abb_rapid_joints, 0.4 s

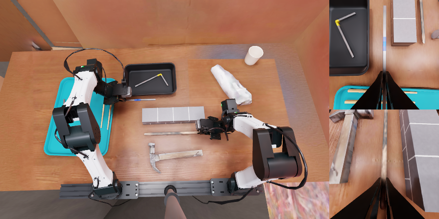R joints 3 98 40 -28 -41 -87, 245 -132 25, 2 65 -76, 100 0 2, 11. L joints 8 122 96 -69 28 99, 394 226 94, -2 -47 -88, -100 1 2, 7. Camera 30 30 913, 35 0 -94, -3 -100 -1
T_ROB_R: MoveAbsJ [3.0,98.3,39.9,-27.9,-40.9,-87.1], vmax, fine, tool0;
T_ROB_R: g_MoveTo 10.7;
T_ROB_L: MoveAbsJ [8.0,122.3,95.9,-68.7,27.8,99.1], vmax, fine, tool0;
T_ROB_L: g_MoveTo 6.7;

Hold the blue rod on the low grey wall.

T_ROB_R: MoveAbsJ [4.0,98.5,38.4,-27.1,-39.9,-85.9], vmax, fine, tool0;
T_ROB_R: g_MoveTo 0.0;
T_ROB_L: MoveAbsJ [8.0,122.3,95.9,-68.7,27.9,99.1], vmax, fine, tool0;
T_ROB_L: g_MoveTo 0.0;
